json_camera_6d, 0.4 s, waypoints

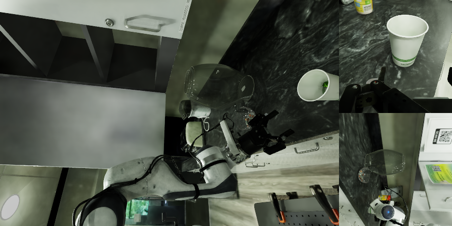R 374 22 530, 58 -64 -51, 3 64 -76, 88. Camera 552, -99 -9 -13
{"arm": {"position": [0.374, 0.022, 0.530], "rotation": [-0.817, -0.424, -0.392, 0.033, 0.644, -0.764], "gripper": 0.088}}

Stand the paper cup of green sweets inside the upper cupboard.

{"arm": {"position": [0.385, -0.001, 0.518], "rotation": [-0.829, -0.391, -0.400, 0.043, 0.668, -0.743], "gripper": 0.088}}
